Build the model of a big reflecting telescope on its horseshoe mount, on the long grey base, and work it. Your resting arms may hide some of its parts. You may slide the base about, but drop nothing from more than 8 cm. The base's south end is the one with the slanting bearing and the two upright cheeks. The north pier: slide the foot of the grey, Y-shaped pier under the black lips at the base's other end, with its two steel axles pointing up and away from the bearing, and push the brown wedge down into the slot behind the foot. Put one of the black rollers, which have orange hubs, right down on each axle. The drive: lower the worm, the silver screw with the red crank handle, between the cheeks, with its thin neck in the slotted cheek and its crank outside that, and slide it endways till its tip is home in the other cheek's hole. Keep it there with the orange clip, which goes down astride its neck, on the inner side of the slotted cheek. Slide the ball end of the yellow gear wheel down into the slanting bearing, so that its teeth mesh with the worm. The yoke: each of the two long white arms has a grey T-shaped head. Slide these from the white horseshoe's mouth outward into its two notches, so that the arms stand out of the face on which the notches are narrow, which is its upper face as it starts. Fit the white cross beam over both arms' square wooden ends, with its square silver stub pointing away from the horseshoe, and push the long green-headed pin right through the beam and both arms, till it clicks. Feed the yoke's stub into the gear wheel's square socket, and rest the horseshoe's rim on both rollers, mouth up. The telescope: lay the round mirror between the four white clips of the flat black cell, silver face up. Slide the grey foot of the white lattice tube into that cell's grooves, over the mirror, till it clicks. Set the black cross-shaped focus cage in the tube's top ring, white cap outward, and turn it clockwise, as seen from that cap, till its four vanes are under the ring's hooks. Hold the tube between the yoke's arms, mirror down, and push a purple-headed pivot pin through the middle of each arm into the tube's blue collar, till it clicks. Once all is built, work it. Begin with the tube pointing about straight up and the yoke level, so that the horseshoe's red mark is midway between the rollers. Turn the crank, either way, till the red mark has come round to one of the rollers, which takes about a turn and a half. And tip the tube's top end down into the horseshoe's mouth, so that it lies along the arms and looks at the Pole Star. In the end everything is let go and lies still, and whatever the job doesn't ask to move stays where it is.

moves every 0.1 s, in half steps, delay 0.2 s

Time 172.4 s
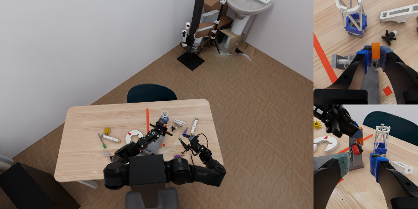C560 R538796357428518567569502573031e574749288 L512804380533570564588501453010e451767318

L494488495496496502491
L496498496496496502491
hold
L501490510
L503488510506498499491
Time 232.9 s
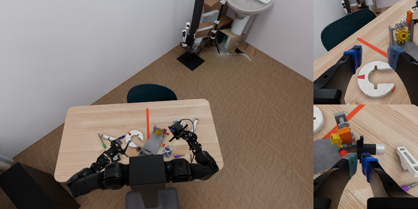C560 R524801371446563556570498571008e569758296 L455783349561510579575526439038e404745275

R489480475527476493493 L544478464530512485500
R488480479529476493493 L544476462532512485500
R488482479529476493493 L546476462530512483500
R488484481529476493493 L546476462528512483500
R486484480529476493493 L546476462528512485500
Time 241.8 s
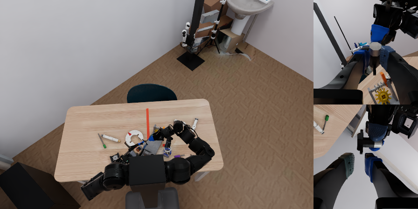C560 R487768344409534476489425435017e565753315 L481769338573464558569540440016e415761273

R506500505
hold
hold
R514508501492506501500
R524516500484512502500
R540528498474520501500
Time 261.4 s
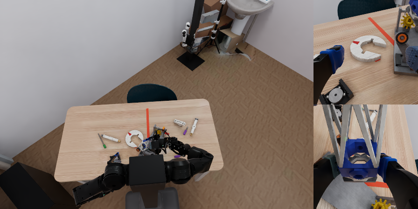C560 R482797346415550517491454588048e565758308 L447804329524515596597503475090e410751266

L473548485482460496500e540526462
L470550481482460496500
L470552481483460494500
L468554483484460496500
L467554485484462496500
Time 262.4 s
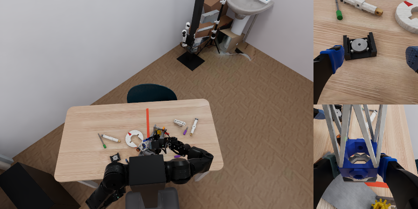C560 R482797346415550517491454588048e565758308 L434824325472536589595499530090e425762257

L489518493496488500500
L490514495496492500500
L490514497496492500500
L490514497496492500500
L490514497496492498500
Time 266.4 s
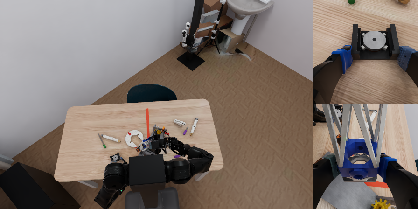C560 R482797346415550517491454588048e564758309 L427835329463541583591498542064e432769262

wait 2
R510500523499496508490 L500482500
R520500544500492516490 L500462500
R529502567504492521490 L511458513503514506490
R529498573504488522490 L522472518503526510490
R525498567502490518490 L528478525505534513490
R518496558503494514490 L529476531507536513490
R506494535501496508490 L527474535509538513490
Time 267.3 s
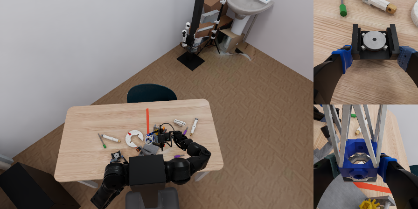C560 R489798359407536510491452587048e561759313 L431829332473540588596501529064e427766262

R498496516 L527476533509540513490
R496494502 L523476531507538513490
R498496500 L521478528507538513490e478490516
L523476529509538513490e480492518
L519480526509536513490
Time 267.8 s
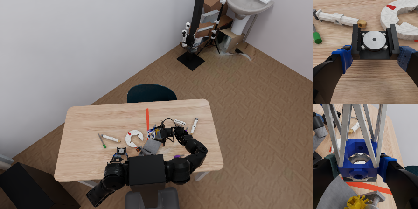C560 R489797363406533508491452587048e558759317 L439824339501534594600509496064e421764267

L517480528509536513490
L519480528509538515490
L517480528509538515490
L517480526509538513490
L515480528511536513490
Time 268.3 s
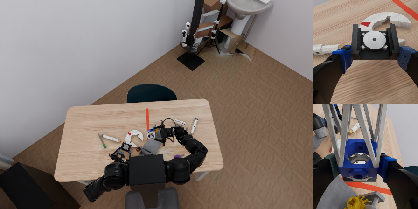C560 R489797363406532508491452587048e558759317 L445820345529529591592518465064e417762272

L517480528511536513490
L517478528511536513490
L517478528511536513490
L517478530511536513490
L519476530511538511490
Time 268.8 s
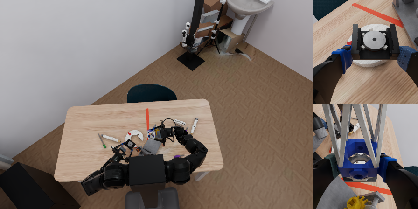C560 R489797363406532508491452587048e558759317 L451817350554529579574529439064e413760280

L519474532511538511490
L519474534511536511490
L521474534511536511490
L525474535511536511490
L529472535511536509490
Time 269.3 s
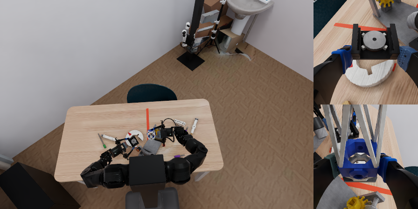C560 R489797363406532508491452587048e558759317 L456813355574532559547538420064e412759290

L529472535511534509490
L519478528510522505490
L519480526508518503490
L518484518506518503490
L520482520506516503490
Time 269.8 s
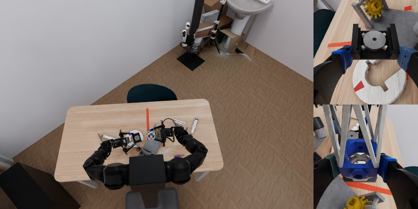C560 R489797363406532508491452587048e558759317 L461809360584535541523545414064e414758300

L516484518506514503490
L513488511504510500490
L511490509504508500490
L513490509504510500490
L513490511504510502490
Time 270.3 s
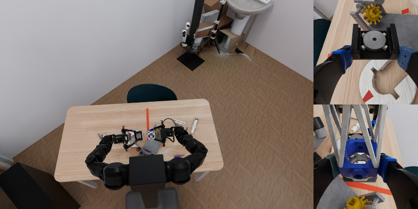C560 R489797363406532508491452587048e558759317 L464807363587536533513548413064e416757305

L513488511502508500490
L509490507
L506494505
L504498500
hold
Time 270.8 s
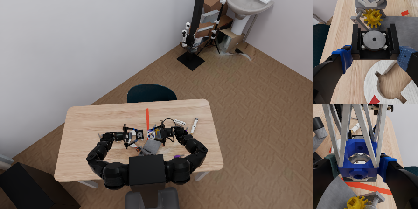C560 R489797363406532508491452587048e558759317 L465806365588537529508549413064e417757308

hold
hold
L504498500
hold
hold
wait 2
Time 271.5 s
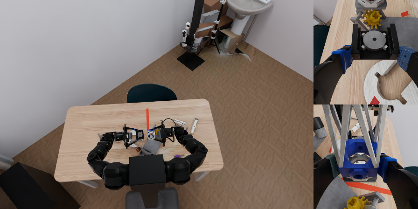C560 R489797363406532508491452587048e558759317 L466806365588537529508549413064e417757308

R492502499
R484504498
R480506496
R482506496500498502490
R486506497
R486508497
R486508497
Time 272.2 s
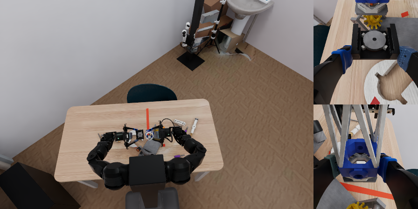C560 R486797363405531507490451587048e556760318 L466806365589537529508549413064e417757308

R486508497
R492506497
R496506498
R500506498
R500506498
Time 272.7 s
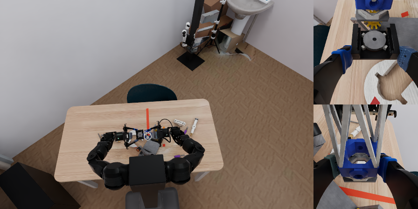C560 R483798362405531507490451587048e555761319 L466806365589537529508549413064e417757308

R502506498
R502506498
R500504498
R500504498
R502504498
R502506498
R502506498
R502504500
R502504500
R496506500500498498490
R488506497
R486506499
R488506501
R490508501
R492508503
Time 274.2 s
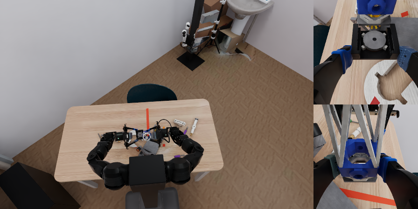C560 R481799362405531506489452587048e553762319 L466806365588537528508549413064e417757308

R488506503
R486502501
R490502499
R490502499
R488502499
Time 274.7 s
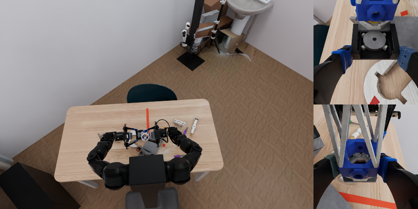C560 R479800362405531505489452587048e551763320 L466806365588537529508549413064e417757308

R490502499
R494502499
hold
hold
hold
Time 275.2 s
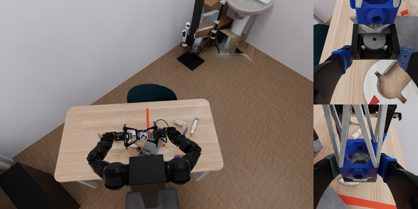C560 R477800362405531505489452587048e551763320 L466806365588537529508549413064e417757308

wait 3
R492502499
R484502498
R476500496
R474500495
R475500493 L502496498
R478500496
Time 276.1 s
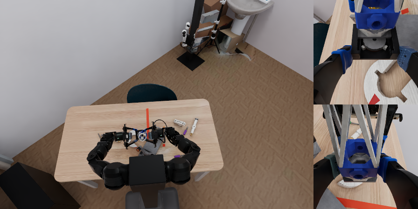C560 R474800362405532506489452587048e549764320 L465807365588538529508549413064e417757308

R483498494 L506496499
R483498494 L508496499
R479498494 L512496497
R475496493 L512494497
R473494493 L514492497
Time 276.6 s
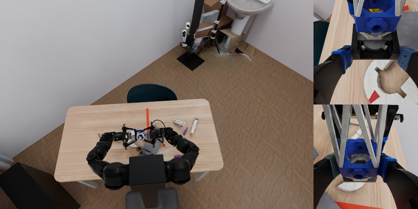C560 R472800362406533507489452587048e548764321 L463807365587540530508549413064e417757308

R477494492 L517490496501504494490
R481492492 L519490496501506492490
R483492492 L521488494501506492490
R483492492 L523488494501506492490
R492498495 L510494497
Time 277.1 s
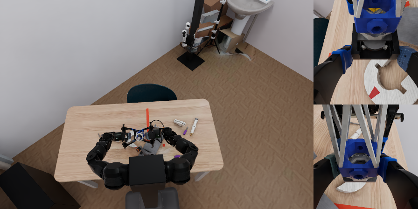C560 R469800362405532506490452587048e547765321 L464807366587539530508549413064e417757308

R496498498 L508496497
R496498498 L508496497
R496498498 L508496497
R496498498 L508496497
R496498498 L508496497
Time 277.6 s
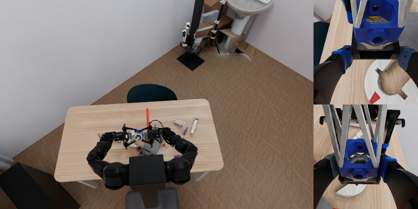C560 R469800361405532506489452587048e546765321 L465807366587539530508549413064e417757308

R496498498 L508496497
R496498498 L508496497
L508494497
L506496497
L506496497
L506496497
L506496497
L506496497
L506496497
L504496496
L504496496
L504496498
L504498496
L504498496
R494500499 L504496498
R490500499 L504496498
R490500499 L504498496
R492498497 L506496497
R494498497 L508496497
R494498497 L508496497
R494498497 L508496497
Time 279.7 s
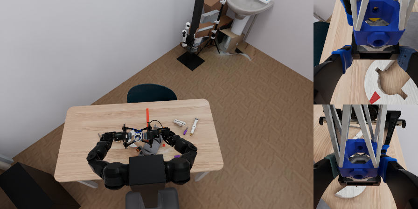C560 R468800361405532506489451587048e546765321 L464807366587539530508549413064e417757308

R494498497 L508496497
R494498497 L508496497
R494498497 L508496497
R494498497 L508496497
R494498497 L508496497
R494498497 L508496497
R494498497 L508496497
R494498497 L508496497
R500498498 L508496497
R506498499 L508496497
R506500499 L508496497
R512500501 L506496497
R516500502 L506498499
R514502501 L504498498
R510502503
R508502503
R508504503
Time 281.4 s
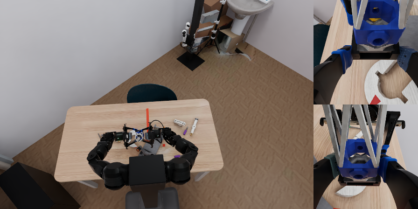C560 R469800361405531506490451587048e547765321 L465806365588538529507549413064e417757308

R506504503
R506504503
R506504503
R506504503
R506504503
R506504503
R506504503
R506504503
R504502502
R504502500
L500500500500500500524
L502498500500500500524
L500502502500498502520
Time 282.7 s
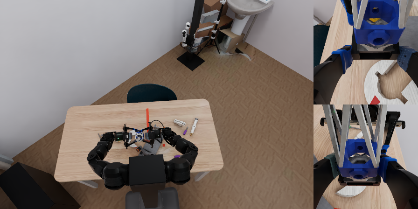C560 R470799361405531505489451587048e547765321 L466806365589536528507549413066e417757308

L487516509501494510500
L485516511501494510500
L485516511501494510500
L467508505501494510500
L450502497501494510500
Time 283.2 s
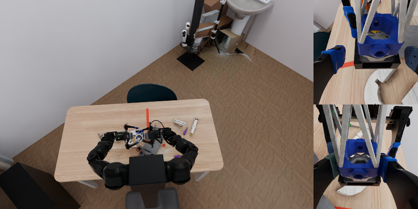C560 R470800361405532506489451587048e547765321 L468803364591533526507549413086e417757307

L437504490497486506500
L431508483494478501500
L429514469493472493500
L424516460491468489500
L418522453487466487500
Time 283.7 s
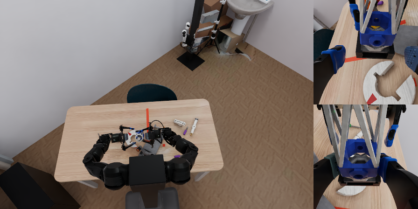C560 R470800361405532506489451587048e547765321 L460799360591526533518547413086e412755302

L419520451487466487500
L419520451487468487500
L421520450487468487500
L445524468490478497500
L445524464488480499500
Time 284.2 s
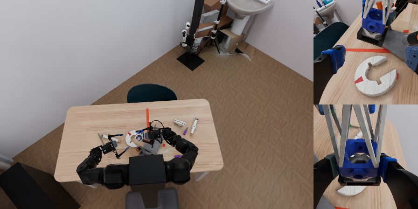C560 R470800361405532506489451587048e547765321 L445797349585507552547533419086e408753290

L436514459489474491500
L445520468488480499500
L445524464486478501500
L438516461484472494500
L451520467486480501500
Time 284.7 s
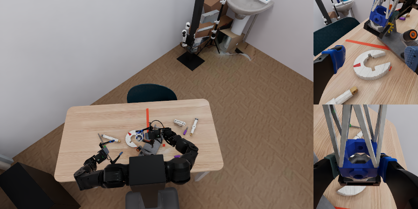C560 R470800361405532506489451587048e547765321 L435797342576500565563522425086e407752283

L447524464483480504500
L433518465482472500500
L418520461476466500500
L415522463474466503500e496480463
L444520474481480508500e499488472
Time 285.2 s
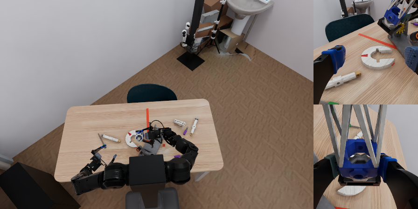C560 R470800361405532506489451587048e547765321 L422797335560499580580508440086e405748277

L458510474479482508500
L458500474473478505500
L467492472473480507500
L483496472473488509500
R517506496494508499490 L494506479479496508500
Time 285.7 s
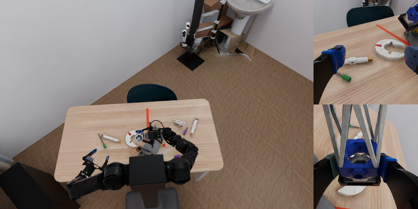C560 R470800361405532506489451587048e548765320 L412794330543507590590499457086e403742272

R535512492488516501490 L493514487487502511500
R558522488482524502490 L490516495491502511500
R572528487478528502490e550492461 L490516497493500509500
R580534486478530502490e548488459 L490516497493500509500
R580538484480528502490 L492516497493502509500
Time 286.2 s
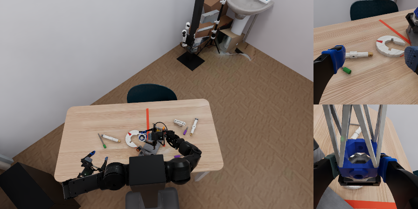C560 R478801360406528516504461592048e553765315 L412793328541512590591496459086e401735272

R554528487486518501490 L492514497493502509500
R552526485486518501490 L490514499493500509500
R560524488483524504490 L492514497493500509500
R550524487486518503490 L492514497493502509500
R554532485484520500490 L492516497493502509500e503502488
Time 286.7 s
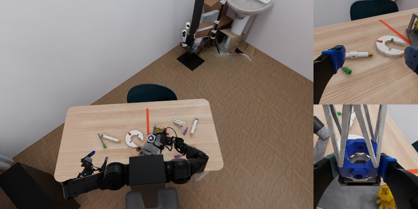C560 R493807357409528531524475594048e560763307 L412793328541512590591496459086e401735272

R562532486482526502490 L490514497493500509500e503502488
R546528487486518499490 L493518493491500509500
R548532485486518499490 L495522489489500509500
R555530490484526502490 L494518495491500507500
R568540485482530502490 L492516497491500507500
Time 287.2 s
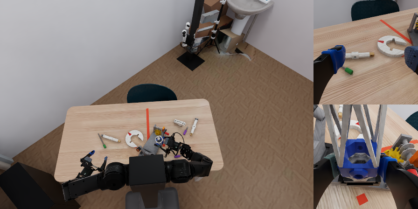C560 R504813355415530543540486590048e564762301 L412792328541513590591497459086e402735271

R570542485482528500490 L492516497493502509500
R550532487486520501490 L492516497493502509500
R541524492490514501490 L492516497493500507500
R535520494494510501490 L494516497493500507500
R535520496494510501490 L494516497493500507500
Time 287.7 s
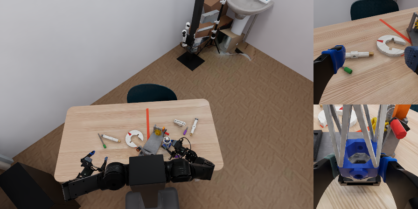C560 R517820352424534555558498581048e566761297 L412792328541513590591497459086e402735271

R525518494494508501490 L492514497493502509500
R514518497 L492514497493502509500
R502518496 L492516499493500509500
R496518498 L492516499493500507500
R496518500 L492514499493500507500
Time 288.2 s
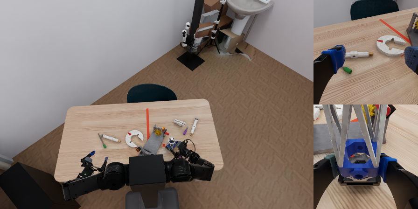C560 R524824352428536559564501577048e565762296 L412793328541513590591497459086e402735271

R496512502 L492514497493502509500
R494512499 L492514497493502509500e503502490
R494512499 L492514499493500509500e503502488
R494510499 L492518495491500507500
R496504500 L493522491489500507500
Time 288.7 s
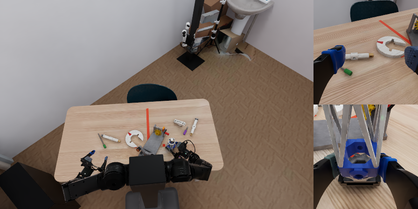C560 R524827352428535559564501577048e563764297 L411791329541511591591498459086e402736270

L492518495491500507500
L492516495493500509500
L492518495493500509500
L492518495491500509500
L492516497491500509500
L492516497493502509500
L492516497493502509500
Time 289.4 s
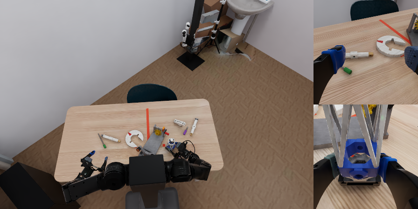C560 R523827352428535559563501577048e562765297 L412793328541513590591496459086e402736269

L490516497493500509500
L490516497493500509500
L492514497493500507500
L492514499493500509500
R500500500500500500524 L492514499493502509500
R500500500500500500524 L490516497493502509500
R500502500500500500520 L490516497493500509500
L492514497493500509500
